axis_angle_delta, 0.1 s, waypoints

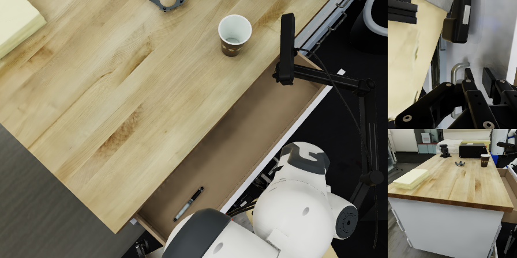R 170 -235 122, 45 18 -87, 81 33 49, 20. Camera 139 -9 1207, 23 -11 -97, -44 -90 0

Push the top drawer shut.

position: 6.6 2.8 -0.1; rotation: 0.38 -0.92 0.05 5.8; gripper: 2.0
